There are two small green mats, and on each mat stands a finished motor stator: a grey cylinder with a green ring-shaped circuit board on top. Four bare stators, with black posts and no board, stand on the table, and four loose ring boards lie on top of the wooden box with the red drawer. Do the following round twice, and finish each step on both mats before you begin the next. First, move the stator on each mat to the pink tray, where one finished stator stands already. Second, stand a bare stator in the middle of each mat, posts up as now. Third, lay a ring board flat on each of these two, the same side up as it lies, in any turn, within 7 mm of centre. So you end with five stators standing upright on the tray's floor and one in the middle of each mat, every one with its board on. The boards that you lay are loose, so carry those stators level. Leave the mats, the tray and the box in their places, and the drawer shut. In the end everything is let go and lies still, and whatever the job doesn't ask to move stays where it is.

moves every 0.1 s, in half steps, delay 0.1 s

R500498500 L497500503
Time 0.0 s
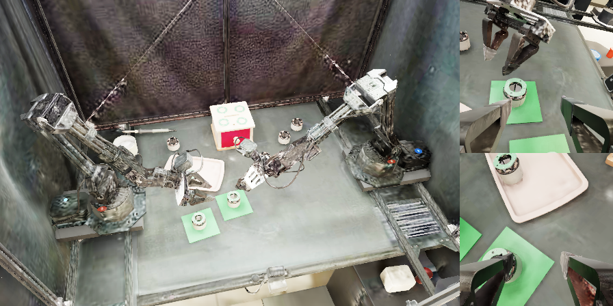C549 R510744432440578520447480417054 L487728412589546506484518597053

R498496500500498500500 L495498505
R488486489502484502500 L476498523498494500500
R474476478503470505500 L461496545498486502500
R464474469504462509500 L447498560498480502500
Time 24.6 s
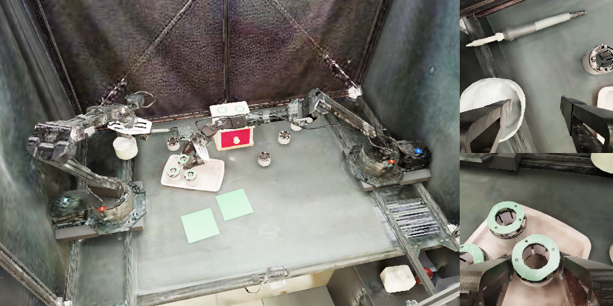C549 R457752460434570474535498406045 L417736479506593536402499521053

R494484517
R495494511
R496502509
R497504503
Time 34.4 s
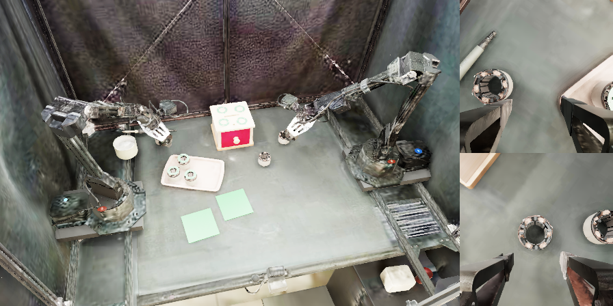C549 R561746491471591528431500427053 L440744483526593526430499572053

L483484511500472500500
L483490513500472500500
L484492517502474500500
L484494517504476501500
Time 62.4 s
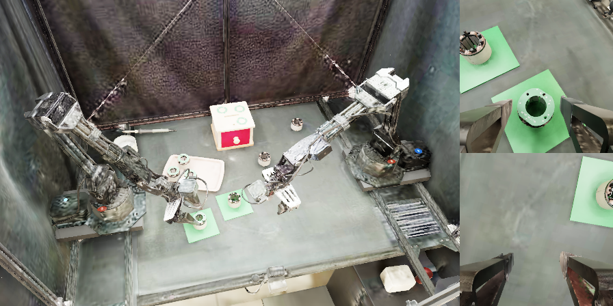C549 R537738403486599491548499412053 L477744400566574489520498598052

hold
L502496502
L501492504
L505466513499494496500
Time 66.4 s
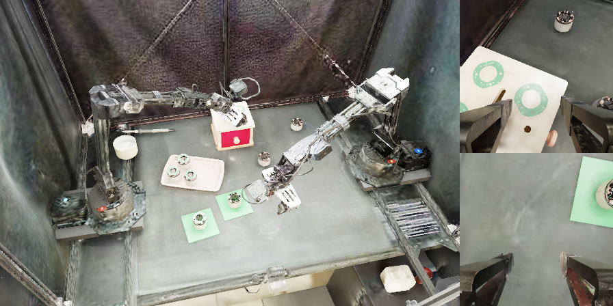C549 R537738403486599491548499412053 L513726495554574540442498582052

L504486519
L502484517
L503486515
L503486515505498497500
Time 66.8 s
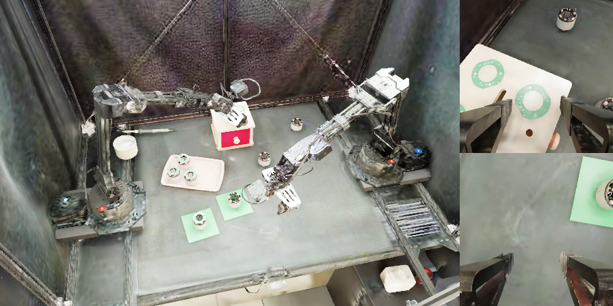C549 R537738403486599491548499412053 L513728496553575540441498581052

L501488515505498497500
L501486515505498497500
L503486513505498495500
L501484513505498495500
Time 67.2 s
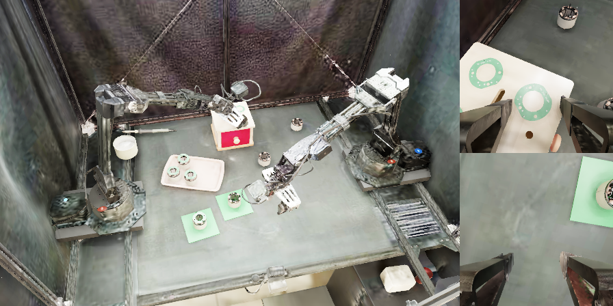C549 R537738403486599491548499412053 L514730496553575540442498581052

L499482512
L498486510
L496486507
L496484509
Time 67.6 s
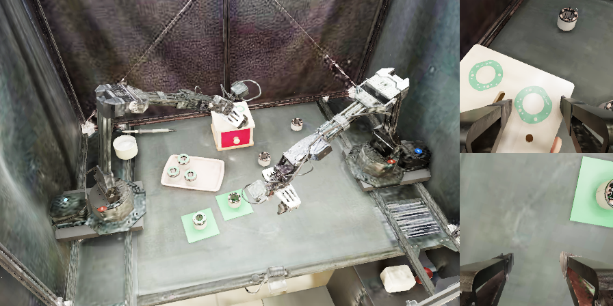C549 R537738403486599491548499412053 L514730497554574541442498581052

L496484507
L496484507
L499484504
L499486504
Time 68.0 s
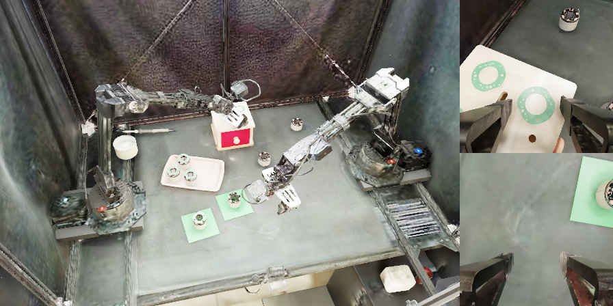C549 R537738403486599491548499412053 L514730497553574541441497581052

L502486502
L502490500
L500494500
hold
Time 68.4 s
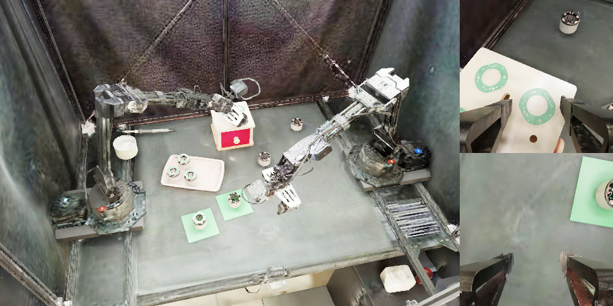C549 R537738403486599491548499412053 L514728498554573542441497581052

hold
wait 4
L500504500498500502500
L502510500
L502514500
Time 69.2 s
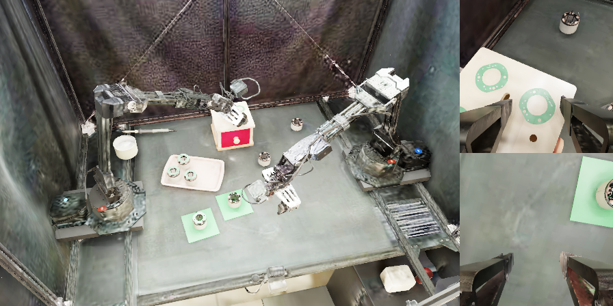C549 R537738403486599491548499412053 L513728498554573542441498580052

L502518500499500504500
L500520500
L500526500497500505500
L500528498497500505500
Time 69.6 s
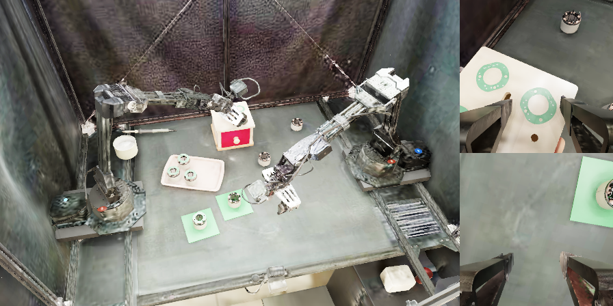C549 R537738403486599491548499412053 L513729498553574542440497580052

L502526498
L502528498497502505500
L503530497497502505500
L503530497497502505500
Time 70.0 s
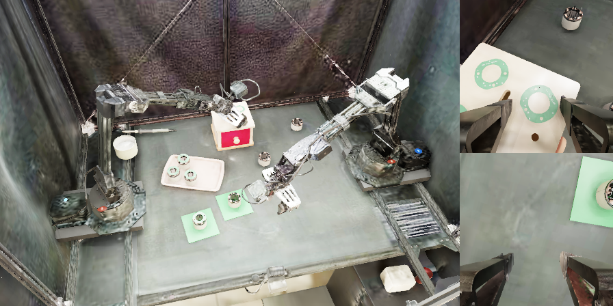C549 R537738403486599491548499412053 L513730498552574542440497580052

L500500500500500500500
L500500500
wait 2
L500502500500500500477
L500502500500500500477
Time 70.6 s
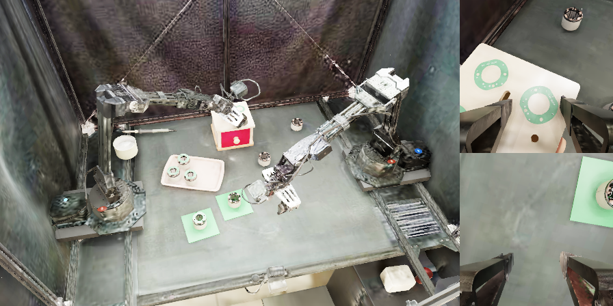C549 R537738403486599491548499412053 L513730498552574542440497580047

L500504500500500500487
L500504498500500500489
L500496498500500502489
L500482500500500500489
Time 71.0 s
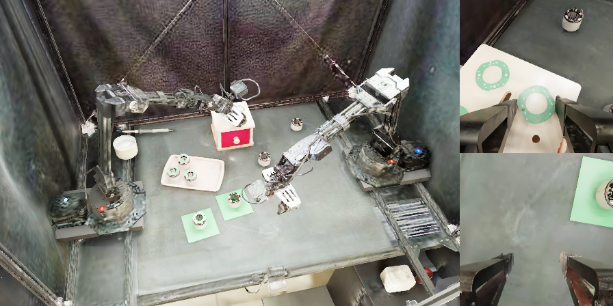C549 R537738403486599491548499412053 L513730498552574542440497580041

L499466479500504498490
L501446461503506495490
L500458436503512497490
L502480418502514498490
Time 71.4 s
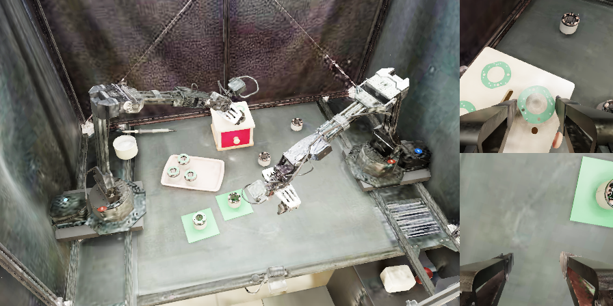C549 R537738403486599491548499412053 L512724495554573542441498581041

L503502406500516500490
L500512410500516500490
L496516409500518500490
L495516413500516500490
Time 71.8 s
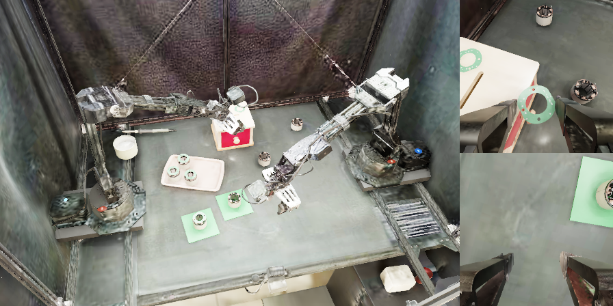C549 R537738403486599491548499412053 L511724481557573537448497585041

L498518411500518500490
L498520409500518500490
L496520411500518500490
L496522411500520500490
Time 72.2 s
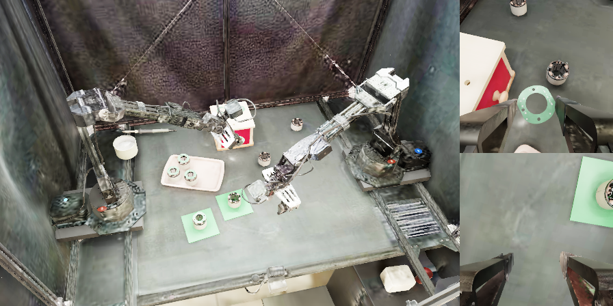C549 R537738403486599491548499412053 L510727466561573532457497590041

L496522409500520500490
L496524409500520500490
L494524410500520500490
L494526410500522500490
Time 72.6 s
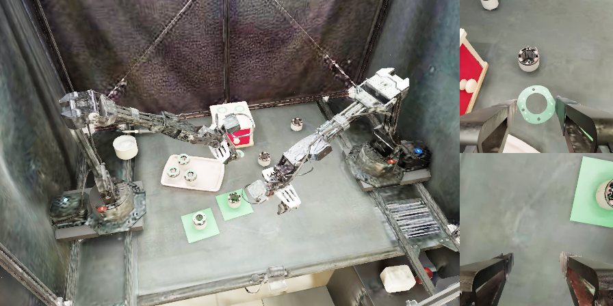C549 R537738403486599491548499412053 L509729452565572525467497594041

L493524412500522500490
L494526410500522502490
L493526412502524502490
L492530416499522504490
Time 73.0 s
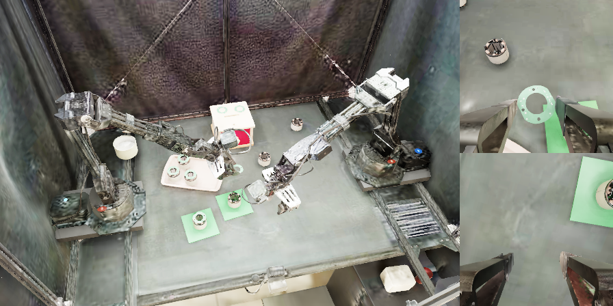C549 R537738403486599491548499412053 L507732437568571517479497598041

L494524443499514504490
L496522454499512504490
L493526457499510504490
L494526464499508506490
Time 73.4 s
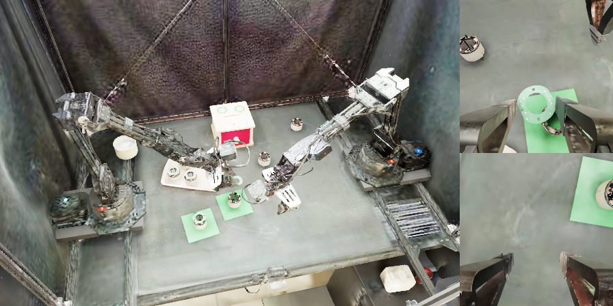C549 R537738403486599491548499412053 L507735428569572511488497599041

L495530468501508506490
L496534472500508508490
L495532476500506508490
L494532480499504506490
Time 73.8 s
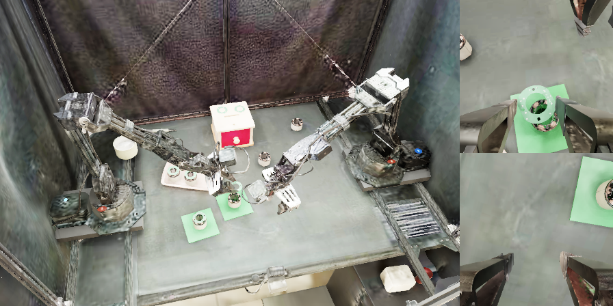C549 R537738403486599491548499412053 L507737424569572508492497600041

L495534485499504506490
L494530488501502506490
L494530488501502506490
L494532490
